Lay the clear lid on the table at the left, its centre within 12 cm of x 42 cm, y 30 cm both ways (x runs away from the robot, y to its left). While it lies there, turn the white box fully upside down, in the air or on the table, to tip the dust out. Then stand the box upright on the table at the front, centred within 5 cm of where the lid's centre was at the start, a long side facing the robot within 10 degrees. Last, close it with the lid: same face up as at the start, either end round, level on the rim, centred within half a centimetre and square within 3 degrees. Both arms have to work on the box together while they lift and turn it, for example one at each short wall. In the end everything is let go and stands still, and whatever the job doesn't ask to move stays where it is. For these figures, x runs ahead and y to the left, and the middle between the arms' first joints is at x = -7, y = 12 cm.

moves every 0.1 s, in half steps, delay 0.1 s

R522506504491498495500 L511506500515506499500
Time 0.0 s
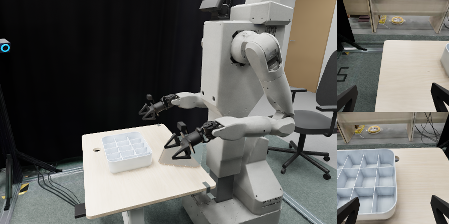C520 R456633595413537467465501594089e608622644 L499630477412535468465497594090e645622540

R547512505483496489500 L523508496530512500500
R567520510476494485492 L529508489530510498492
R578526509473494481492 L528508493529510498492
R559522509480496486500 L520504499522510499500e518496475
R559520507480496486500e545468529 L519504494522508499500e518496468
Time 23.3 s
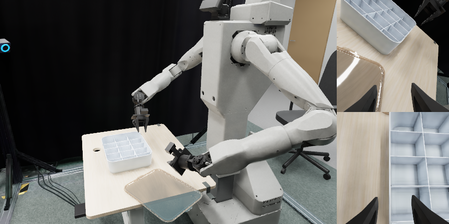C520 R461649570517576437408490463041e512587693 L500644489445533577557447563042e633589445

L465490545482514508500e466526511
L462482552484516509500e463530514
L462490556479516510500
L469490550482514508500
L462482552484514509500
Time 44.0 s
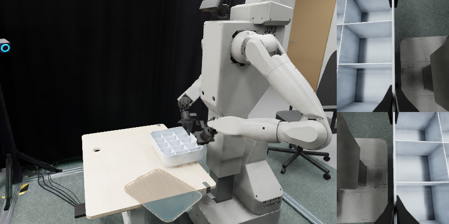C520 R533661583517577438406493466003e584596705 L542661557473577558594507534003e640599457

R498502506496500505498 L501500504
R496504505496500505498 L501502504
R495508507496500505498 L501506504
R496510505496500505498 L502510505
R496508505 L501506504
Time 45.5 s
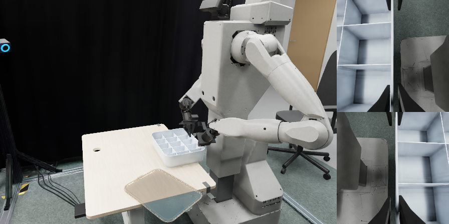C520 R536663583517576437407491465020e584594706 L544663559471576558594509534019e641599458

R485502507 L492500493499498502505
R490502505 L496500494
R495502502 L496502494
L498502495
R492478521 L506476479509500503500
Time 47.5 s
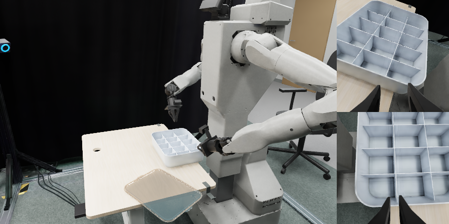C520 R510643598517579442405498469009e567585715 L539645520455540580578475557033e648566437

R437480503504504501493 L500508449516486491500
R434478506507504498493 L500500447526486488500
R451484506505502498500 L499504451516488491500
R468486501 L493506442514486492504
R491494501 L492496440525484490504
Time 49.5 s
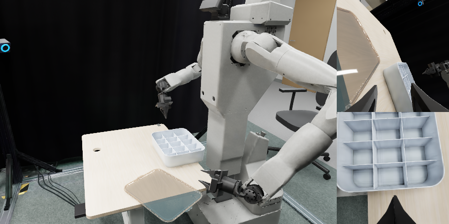C520 R496639599517581444404500471000e557587713 L532647458418503558522409535041e651568440

L489522430529478489500e504542525
L490536441528478489500
L493550450528480489500
L493536472517488494500
L492544486512490496500
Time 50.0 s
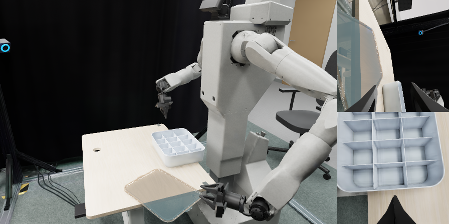C520 R496639599517581444404500471000e557587713 L530655442410499543508401515041e651577446

L493558495515492495500
L492566493515490495500
L494540504510494497500
L494530504507496498500e494536528
L496530501507496498500e492534527
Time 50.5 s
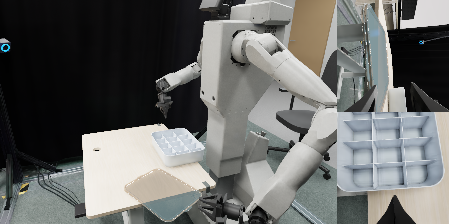C520 R496639599517581444404500471000e557587713 L530667442407499537503400505041e649588452

L494534498506494500500
L497532509507496498500
L497526508
L499518504
L497514501503498499500
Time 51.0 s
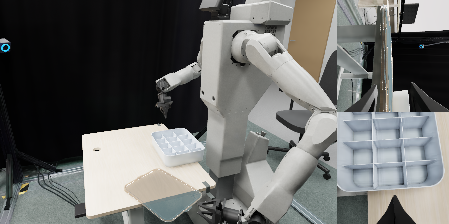C520 R496639599517581444404500471000e557587713 L529674441406500534501400501041e647594457

L497514503
L498516506
L498518506504498499500
L498508506
L498504506
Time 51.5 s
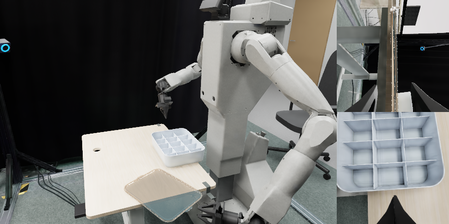C520 R496639599517581444404500471000e557587713 L529678441405500533500400500041e645597458

L499500504
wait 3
L472500511
L446500521
L434498523
L439492520
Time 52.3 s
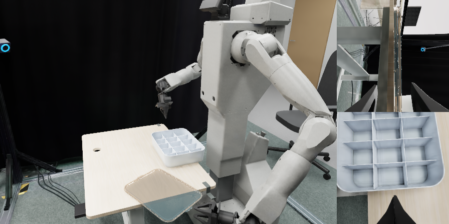C520 R496639599517581444404500471000e557587713 L523678443405500532500400499041e643599459

L458496515
L470498512
L485500507500502500460
L494502504500502500460
L497500501498500499474
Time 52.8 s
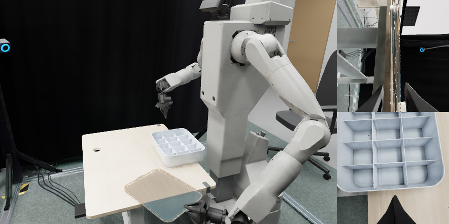C520 R496639599517581444404500471000e557587713 L515678446406499533501400499018e639602461

L500502500498500499491
L502500501500500500491
L500500500500500500491
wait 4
L499476497
L499452496
L500412494
L502386484e556440469
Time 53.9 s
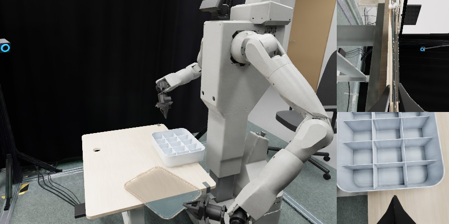C520 R496639599517581444404500471000e557587713 L514673447406500533499400498010e641600460

L502418488e538462482
L506472500
L508508514
L505504510
L501498503
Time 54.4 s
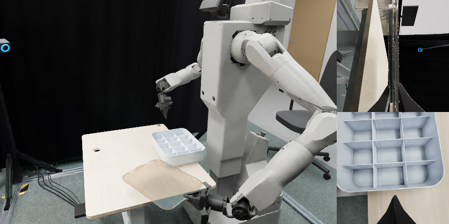C520 R496639599517581444404500471000e557587713 L514661445406500533500400500010e647593456

L498494499
L498494499
L498496499
L498496499
hold
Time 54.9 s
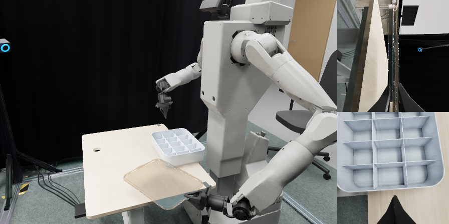C520 R496639599517581444404500471000e557587713 L515661445406500533500400499010e648592456

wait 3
L501456504
L500412506500502500491
L506410530498508499491
L513446547495512496491e536466494
L517482570497514497491e531496515
L522504587503514497491
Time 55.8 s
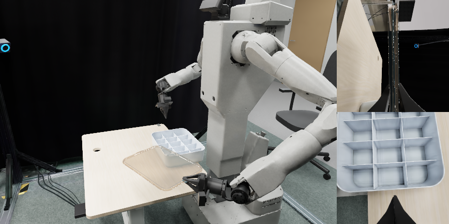C520 R496639599517581444404500471000e557587713 L513642450407499537501400501009e653584451

L521514589502514494491
L512506555499508497491
L507502550498508499491e510510514
L506506560498510499491e508514518
L510508578501512498491
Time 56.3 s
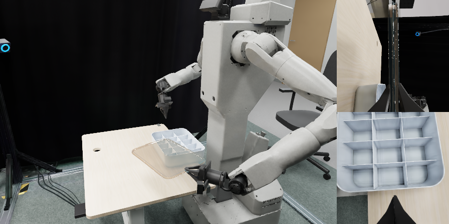C520 R496639599517581444404500471000e557587713 L516643466411500546500400501009e656585454

L510510559501510498491
L510510555499510497491
L509508563498512499491
L510506578498514499491
L507506558500508500491
